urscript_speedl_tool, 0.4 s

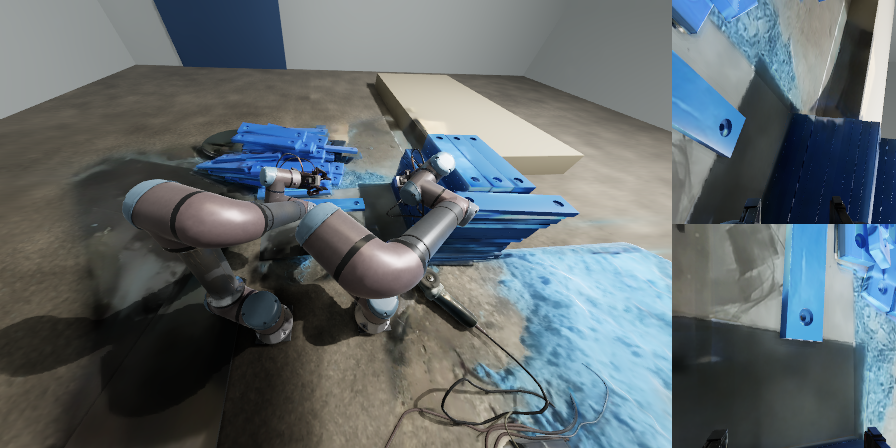R 328 590 697, -10 85 51, -12 -52 84, 87. L -19 592 749, 76 46 47, 35 -89 30, 48. Camera 893, 3 77 64, 100 -4 0

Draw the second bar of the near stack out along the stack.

speedl(in_tool([-0.125, -0.020, -0.141, -0.35, -0.08, 0.09]), a=5) # right
rq_move(1) # right
speedl(in_tool([-0.087, 0.129, 0.023, -0.25, -0.32, 0.18]), a=5) # left
rq_move(115) # left
